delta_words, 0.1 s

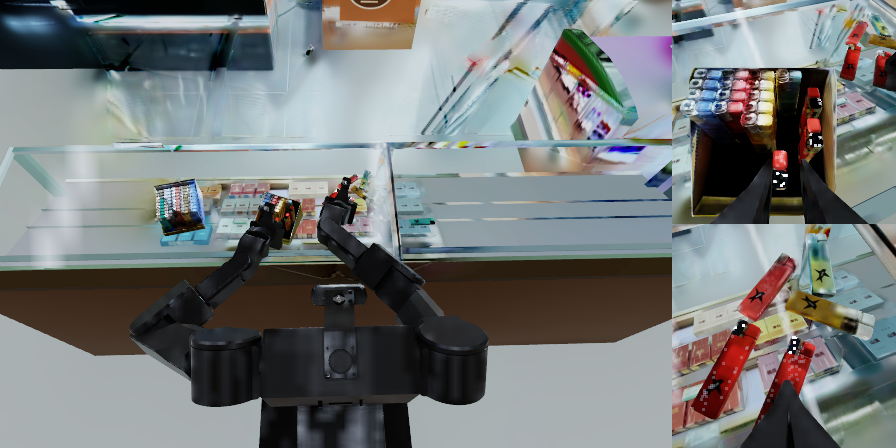R 40 1158 729, 20 72 66, 95 3 -32, 0. L -166 1109 628, 27 59 76, 94 0 -33, 20. Camera 1181, 1 87 49, 100 -1 0

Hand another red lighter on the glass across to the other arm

R right 6 up 20 near 3 ccw 1 tipright 2 L left 6 up 26 tipaway 2 open 1
